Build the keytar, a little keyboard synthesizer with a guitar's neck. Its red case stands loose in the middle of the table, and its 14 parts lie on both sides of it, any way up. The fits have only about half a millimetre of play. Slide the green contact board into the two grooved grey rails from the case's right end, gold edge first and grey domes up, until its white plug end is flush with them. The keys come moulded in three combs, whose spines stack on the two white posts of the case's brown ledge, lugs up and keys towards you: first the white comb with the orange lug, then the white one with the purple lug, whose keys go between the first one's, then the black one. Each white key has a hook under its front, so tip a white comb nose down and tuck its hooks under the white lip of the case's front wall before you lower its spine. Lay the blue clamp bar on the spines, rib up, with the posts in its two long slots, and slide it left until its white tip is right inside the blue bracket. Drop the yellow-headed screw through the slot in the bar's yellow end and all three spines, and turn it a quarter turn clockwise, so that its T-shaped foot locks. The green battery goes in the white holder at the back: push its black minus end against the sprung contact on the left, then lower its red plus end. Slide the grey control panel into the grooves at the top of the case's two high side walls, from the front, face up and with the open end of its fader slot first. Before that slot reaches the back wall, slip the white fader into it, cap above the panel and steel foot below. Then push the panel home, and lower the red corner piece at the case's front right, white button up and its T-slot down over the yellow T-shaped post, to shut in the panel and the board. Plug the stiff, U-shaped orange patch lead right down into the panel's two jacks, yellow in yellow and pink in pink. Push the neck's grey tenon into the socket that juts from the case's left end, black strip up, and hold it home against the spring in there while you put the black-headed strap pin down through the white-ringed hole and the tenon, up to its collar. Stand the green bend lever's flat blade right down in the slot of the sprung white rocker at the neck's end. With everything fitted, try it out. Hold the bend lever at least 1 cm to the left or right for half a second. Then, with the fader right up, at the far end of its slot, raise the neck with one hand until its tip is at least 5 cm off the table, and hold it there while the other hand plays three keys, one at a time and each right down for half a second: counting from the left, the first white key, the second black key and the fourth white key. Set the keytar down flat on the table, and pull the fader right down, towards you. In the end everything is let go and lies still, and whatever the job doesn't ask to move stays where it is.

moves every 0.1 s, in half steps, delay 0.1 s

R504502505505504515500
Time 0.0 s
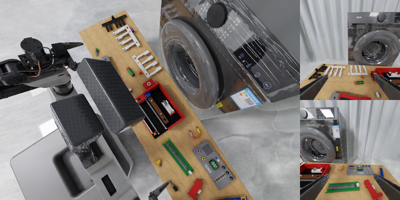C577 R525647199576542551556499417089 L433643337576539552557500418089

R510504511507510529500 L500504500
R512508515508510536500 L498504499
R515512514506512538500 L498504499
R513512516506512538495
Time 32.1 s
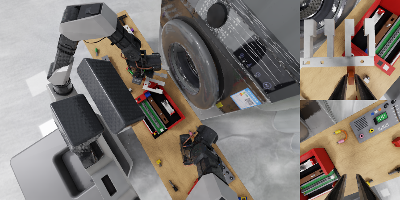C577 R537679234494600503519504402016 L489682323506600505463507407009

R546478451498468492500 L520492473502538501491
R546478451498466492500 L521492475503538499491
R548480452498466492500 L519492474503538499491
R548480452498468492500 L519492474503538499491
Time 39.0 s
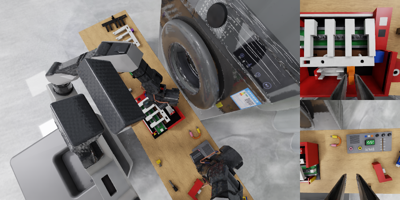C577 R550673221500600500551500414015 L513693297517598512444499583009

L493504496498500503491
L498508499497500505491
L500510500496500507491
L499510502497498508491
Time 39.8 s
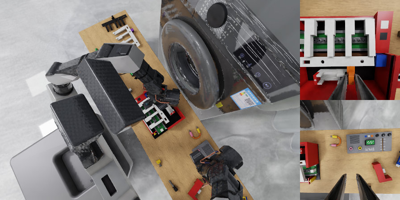C577 R550673221500600500551500414015 L512695296513599508445500583009

L501510503497500505491
L500512500496500509491
L499510502497500508491
L497508501
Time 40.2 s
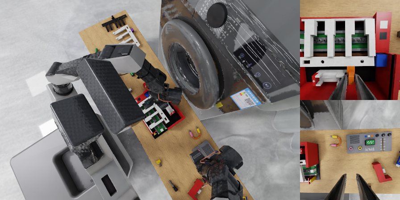C577 R550673221500600500551500414015 L513695296509599505445500583009

L497506501
L497506501
L496506499
L496508499
L497506501
L497506501
L497506501
L497506501
L497504501
L497504501
L497504501
L497504501
L497504501
L497504501
L497504501
L499500502
L500494500
L500488500
L500482500
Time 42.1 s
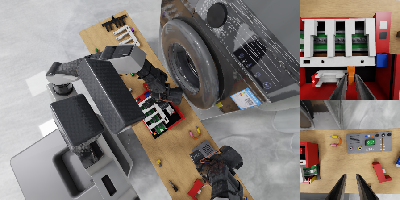C577 R550673221500600500551500414015 L513695296508600505445500583009

L500474500
L500468500
L501474498
L501484498
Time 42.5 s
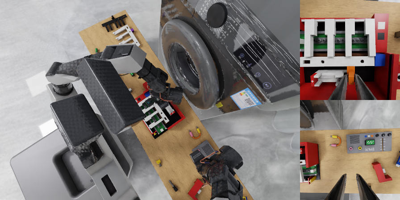C577 R550673221500600500551500414015 L512695296507600506444499583009

L501484498
L501482498
L502482497
L502482497
L502480497
L501480498
L501484498
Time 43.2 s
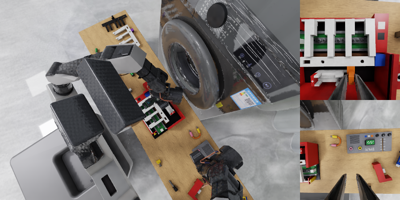C577 R550673221500600500551500414015 L512694296507600506444499583009

L503488499
L504494501
L506496499
L506496499
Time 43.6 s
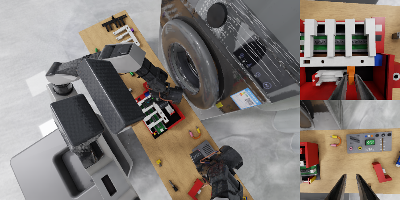C577 R550673221500600500551500414015 L512694296507600505444499583009

L504498498
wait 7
L501500498508500488491
L501500496514500478491
L492504495507502490491
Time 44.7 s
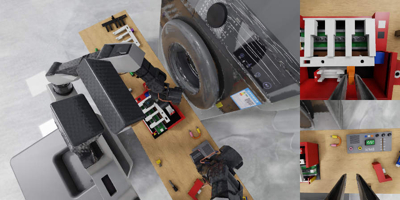C577 R550673221500600500551500414015 L513693296513599509444500583009

L492510497498502503491
L498510503496500507491
L498510506498498506491
L498510506498498506491
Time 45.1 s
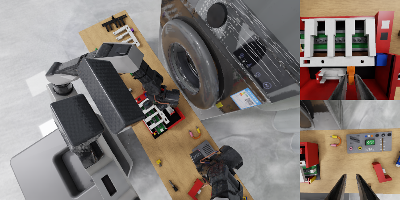C577 R550673221500600500551500414015 L513694295514599509445500583009

L498510506498500506491
L498510506496500507491
L498510503496500507491
L499510504497498505491
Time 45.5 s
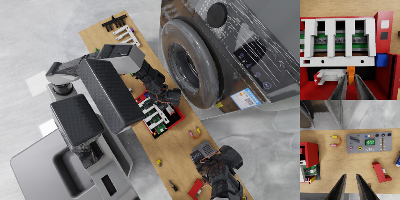C577 R550673221500600500551500414015 L513695295511599507445501583009

L498510503497500505491
L498508503
L498508503
L498508503
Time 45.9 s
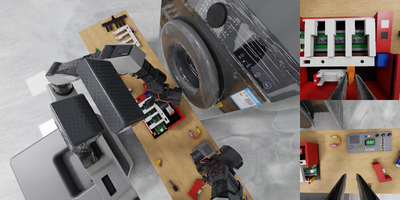C577 R550673221500600500551500414015 L513695295510599505445501583009

L498508503
L496508502
L495508504
L496508502
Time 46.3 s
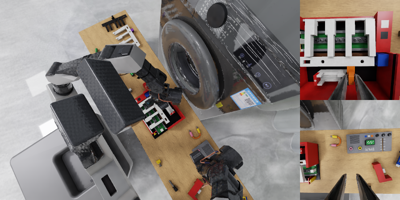C577 R550673221500600500551500414015 L513695295510599505445501583009

L496506502
L496506502
L498506503
L498506503
L498506503
L497504501
L497504501
L497504501
L499504502
L497504501
L497504501
L497504501
L497498501
L499494502
L502488501
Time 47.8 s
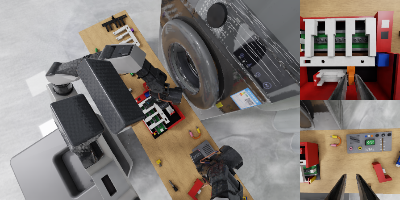C577 R550673221500600500551500414015 L513695296510599505445502583009

L500482500
L500474500
L501466498
L502474497
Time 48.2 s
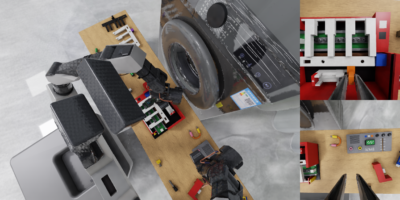C577 R550673221500600500551500414015 L513695296508600506444500583009

L503482495
L503484495
L503484495
L503482495
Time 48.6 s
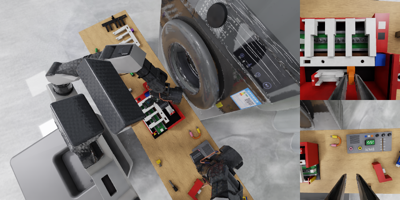C577 R550673221500600500551500414015 L513695296508600506444500583009

L503480495
L503480495
L503482495
L502484497
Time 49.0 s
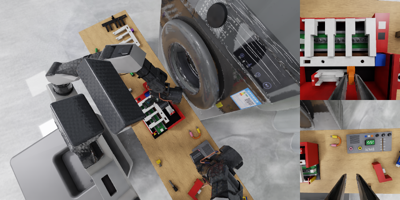C577 R550673221500600500551500414015 L513694296508600505444500583009

L502488497
L502492497
L505496496
L504498498
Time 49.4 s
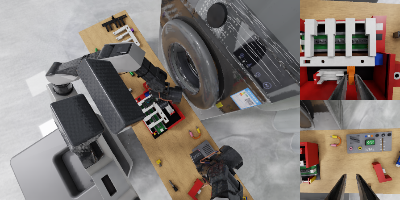C577 R550673221500600500551500414015 L512693296508600505445500583009

L503498499
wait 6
L499500497505498492491
L499500497511498483491
L494502494508500488491
L494504494503500495491
L497510501500500500491
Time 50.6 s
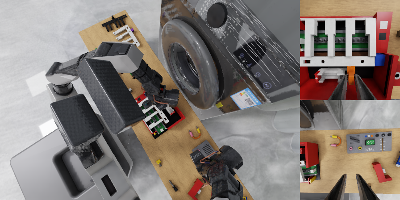C577 R550673221500600500551500414015 L512693296516598511444500583009

L496512502498500503491
L498512503
L498512503497500505491
L501510503497500505491
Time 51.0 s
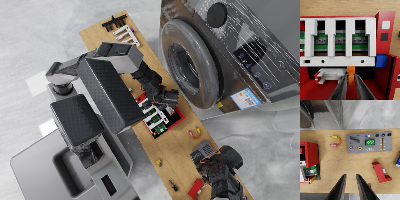C577 R550673221500600500551500414015 L512695295515598509444501583009

L501510506497500505491
L501512503496500507491
L501512506496500509491
L501512506497498508491
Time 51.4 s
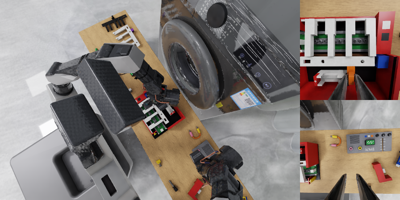C577 R550673221500600500551500414015 L512695295512599507445501583009

L499510504
L498510506
L497510505
L497510505
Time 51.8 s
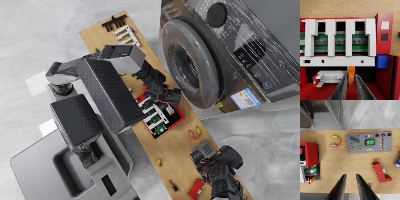C577 R550673221500600500551500414015 L512695295510599506445501583009

L498508506
L499508504
L499508504
L499506504
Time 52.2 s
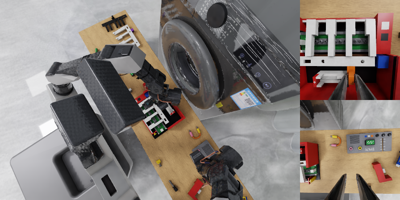C577 R550673221500600500551500414015 L512695295510599505444501583009

L498506503
L501506503
L501506503
L498506503
L499506504
L499506502
L499506502
L501506503
L499502502
L500496500
L500490500
L500486500
L499478502
L499470502
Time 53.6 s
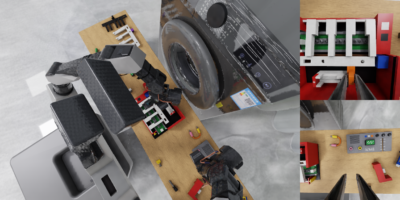C577 R550673221500600500551500414015 L512696296509599506444500583009

L501478498
L502484497
L502486497
L502484497
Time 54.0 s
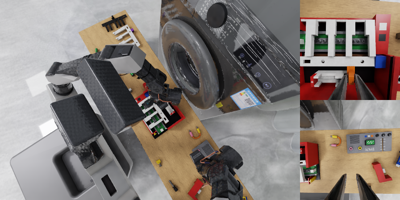C577 R550673221500600500551500414015 L512695296508599506443499582009

L504484498
L505484496
L505484496
L502484497
L502484497
L502486497
L499494497
L498502496
L498502496
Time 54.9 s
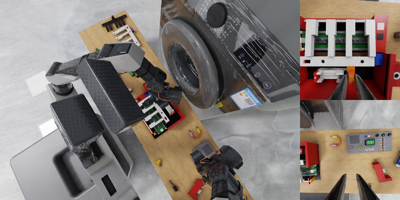C577 R550673221500600500551500414015 L512693296510599506443500583009

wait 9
L498502499504500493491
L497502498510500488491
L494506498505500496491
L496506502498500503491
L499508504497500505491
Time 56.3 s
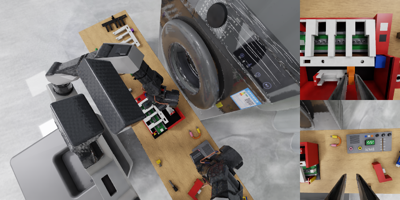C577 R550673221500600500551500414015 L511694295513599509444500583009

L500508507497498505491
L501508506
L501508506497500505491
L502508504496500507491
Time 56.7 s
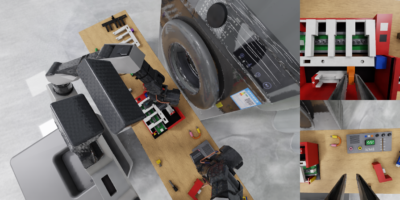C577 R550673221500600500551500414015 L511695295510599507444500583009

L501510506497498508491
L501510506
L499508504
L498508503
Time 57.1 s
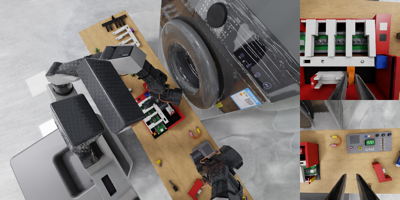C577 R550673221500600500551500414015 L512696296507600506444499583009

L499504502
hold
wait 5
L499506502497500505491
L502510501493500510491
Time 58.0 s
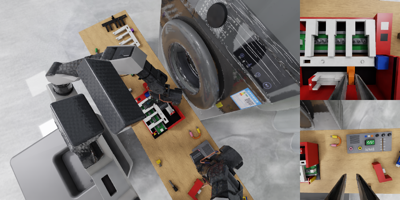C577 R550673221500600500551500414015 L512697296506600505443499583009

L502512501493498510491
L502512501496500507491
L502508501497500505491
L502506501497500505491
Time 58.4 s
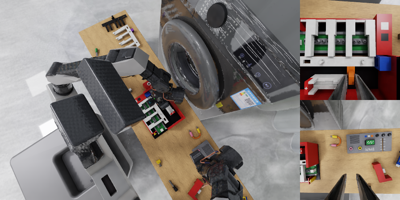C577 R550673221500600500551500414015 L512699296500600501443499582009

L502508501
L502506501
hold
hold
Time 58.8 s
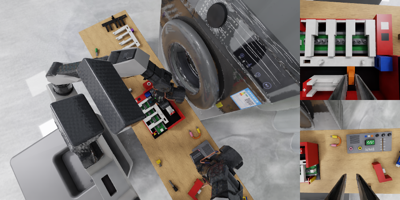C577 R550673221500600500551500414015 L512699296499600499443500582009

hold
L500502500500500500514
L500502500499500502513
L500502500500500500511
hold
L503496499
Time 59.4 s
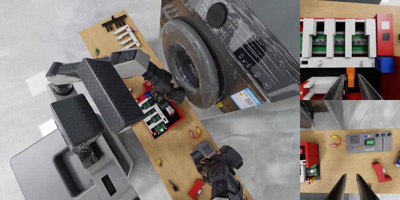C577 R550673221500600500551500414015 L512701296497600500444499583021

L503494499
L501496498
L501492498
L501488498
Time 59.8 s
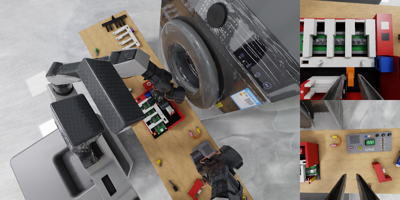C577 R550673221500600500551500414015 L512700296498600500443499582021

L502480501
L502474501
L503456499
L502442497
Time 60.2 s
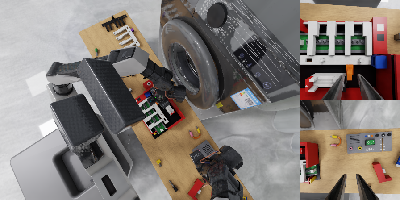C577 R550673221500600500551500414015 L512696297498600500443499582021

L505456496
L505480496
hold
L497504498
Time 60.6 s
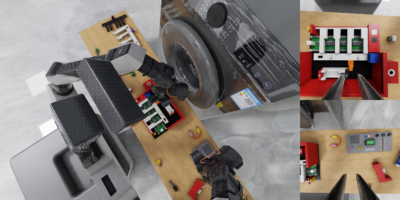C577 R550673221500600500551500414015 L513689296499600499443500582021

L497504498
hold
hold
hold
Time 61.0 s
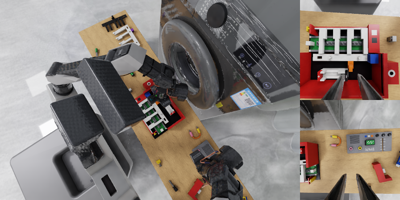C577 R550673221500600500551500414015 L513690296499600499443500582021

hold
L473490511
L447480523
L433468530
L460472521
L459476526
